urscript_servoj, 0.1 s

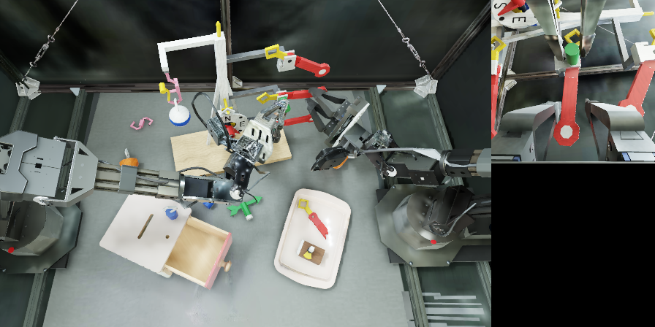R joints -33 -20 70 14 -55 -93, 228 -185 232, 68 73 5, 3 -10 99, 28. L joints 2 33 -7 -76 -64 -27, 200 -122 237, 88 -48 1, 2 1 -100, 15. Camera -196 -27 821, 42 -2 -91, -2 -100 1
servoj([-0.5677, -0.3561, 1.2227, 0.2392, -0.9583, -1.6245]) # right
rq_move(143) # right
servoj([0.0293, 0.5685, -0.1264, -1.3315, -1.1249, -0.4679]) # left
rq_move(194) # left

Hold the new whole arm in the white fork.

servoj([-0.5611, -0.3581, 1.2267, 0.2461, -0.9609, -1.6290]) # right
rq_move(139) # right
servoj([0.0312, 0.5717, -0.1299, -1.3338, -1.1331, -0.4666]) # left
rq_move(245) # left
